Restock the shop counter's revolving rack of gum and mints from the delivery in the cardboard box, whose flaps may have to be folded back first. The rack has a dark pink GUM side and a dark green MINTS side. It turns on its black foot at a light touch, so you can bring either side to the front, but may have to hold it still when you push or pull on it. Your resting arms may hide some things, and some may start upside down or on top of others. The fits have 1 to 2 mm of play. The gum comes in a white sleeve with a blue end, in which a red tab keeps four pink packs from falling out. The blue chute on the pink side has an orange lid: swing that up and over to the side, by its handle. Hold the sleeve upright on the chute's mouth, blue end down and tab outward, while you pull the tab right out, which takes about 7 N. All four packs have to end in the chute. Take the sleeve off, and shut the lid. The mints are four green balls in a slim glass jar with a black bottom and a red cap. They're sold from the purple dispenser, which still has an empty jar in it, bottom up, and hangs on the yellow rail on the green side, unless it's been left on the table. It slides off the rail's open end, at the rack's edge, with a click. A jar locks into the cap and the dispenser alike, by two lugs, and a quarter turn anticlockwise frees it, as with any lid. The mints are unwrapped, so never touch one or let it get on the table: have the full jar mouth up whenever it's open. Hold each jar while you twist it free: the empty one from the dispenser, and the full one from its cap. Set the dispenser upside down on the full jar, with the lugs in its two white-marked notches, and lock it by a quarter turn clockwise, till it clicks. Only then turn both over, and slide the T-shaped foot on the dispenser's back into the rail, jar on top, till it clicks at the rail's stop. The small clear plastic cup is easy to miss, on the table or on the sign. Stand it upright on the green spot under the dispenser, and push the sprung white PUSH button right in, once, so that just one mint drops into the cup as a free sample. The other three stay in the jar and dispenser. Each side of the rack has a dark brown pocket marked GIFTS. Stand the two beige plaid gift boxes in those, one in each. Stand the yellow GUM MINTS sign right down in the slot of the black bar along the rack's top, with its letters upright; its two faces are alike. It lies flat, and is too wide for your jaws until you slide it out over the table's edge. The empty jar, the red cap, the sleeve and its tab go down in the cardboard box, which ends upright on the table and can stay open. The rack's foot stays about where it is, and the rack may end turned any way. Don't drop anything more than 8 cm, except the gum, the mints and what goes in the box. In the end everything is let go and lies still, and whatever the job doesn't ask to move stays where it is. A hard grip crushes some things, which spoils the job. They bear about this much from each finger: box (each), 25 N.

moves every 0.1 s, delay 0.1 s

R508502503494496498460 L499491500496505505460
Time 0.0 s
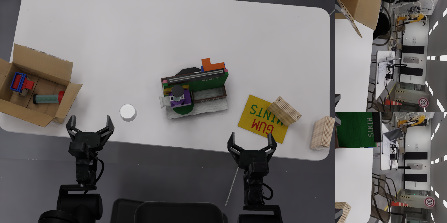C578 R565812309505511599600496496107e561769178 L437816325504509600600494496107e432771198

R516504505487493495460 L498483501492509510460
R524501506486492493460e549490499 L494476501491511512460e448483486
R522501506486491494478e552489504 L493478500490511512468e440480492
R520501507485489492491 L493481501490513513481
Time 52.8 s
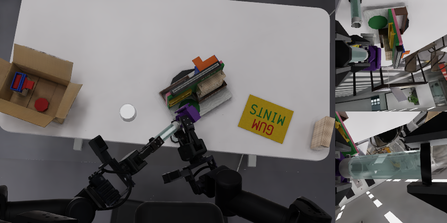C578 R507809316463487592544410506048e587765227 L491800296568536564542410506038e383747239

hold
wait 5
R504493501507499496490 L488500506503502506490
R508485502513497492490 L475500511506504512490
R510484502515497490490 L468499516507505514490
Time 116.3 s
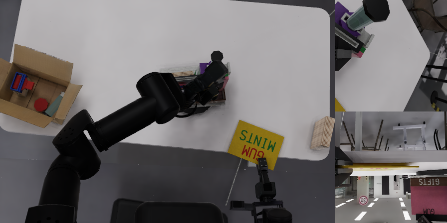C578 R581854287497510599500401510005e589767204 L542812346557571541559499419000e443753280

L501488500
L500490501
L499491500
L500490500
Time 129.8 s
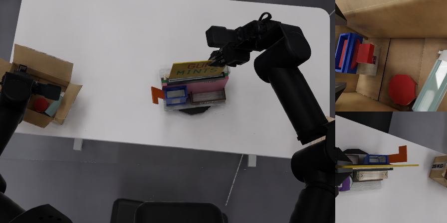C578 R532782351449586494489501599003e583728272 L369835354463588531474522406084e390740266

R498508499 L497509504
R498509499 L497508504
R501510498 L498505502
R503509498
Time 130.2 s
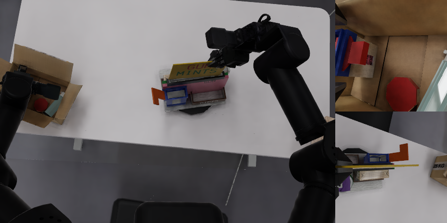C578 R532785351449586494489501599003e582729272 L367838355463588531475522406084e394742268

R503507499499500498498
R502506499500501496498
R497505499500500495498
R496505499500500494498
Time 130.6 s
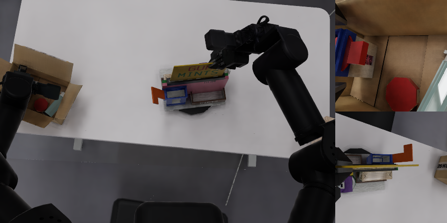C578 R532787350453588494489501599003e581729272 L367838355463588531475522406084e395742268

R497505499500500495498
R497506499501500497498
R497507499500500497498
R498507499
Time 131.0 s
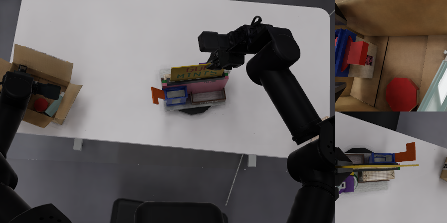C578 R531788350458590494489501599003e580729272 L367838355463588531475522406084e395742269

R499504499 L500500500499500500460
R499503499 L500500500499500500460
R499503499 L500500500500500500460
R500503499 L499500500500500500460
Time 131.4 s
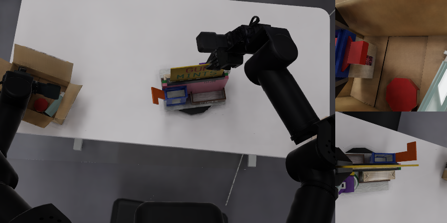C578 R531789351458591494489501599003e580729272 L367838356463588531475522406069e395742269

R500503499 L500501500500500500460
R500503499 L500501499500500500460
R500503499 L500500500
R500503499
R500503499
R500503499
R500503499
R500503499
R500503498
R500503498
R499503499
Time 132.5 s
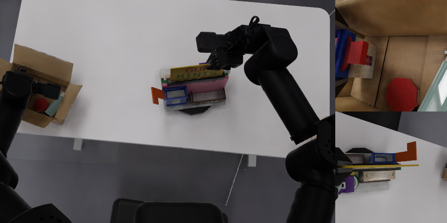C578 R531789351458591494489501599003e580729272 L367838356463588531475522406069e394741268

R500503499
R500503499
R500503499
R500503499
R500503499500500500518 L500486500
R500503499500500500518 L500471500
R500502498500500500514 L498463501
L498462500
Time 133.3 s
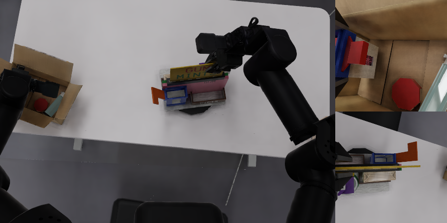C578 R530790350458591494489501599019e580730272 L368829356463588530474522406069e389737266

L499462500
L499477501
R507486502 L501472501501501499490
R512473502 L506460499500502498490
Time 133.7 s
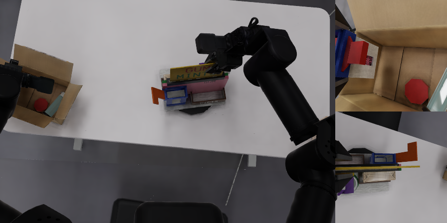C578 R531789350458591493488502599020e581729272 L368818355464588530474521406069e382730261

R513468504499504501540 L515457498503507494490
R510471504497506501540 L526464496505511490490
R506480500494510502540 L528473491504512490490
R502486499492514504533 L526478491503511490490
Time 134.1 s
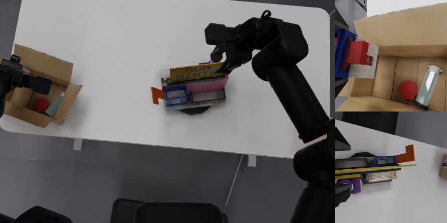C578 R536778350456590493498507600062e584726272 L378803353480590539465530411069e375721255

R499491495491515504522 L527481492503510490490
R497492493491515504510 L527481493504510489490
R494495490490515505500 L529484493504509488490
R494497489490515505500 L527485493504508488490
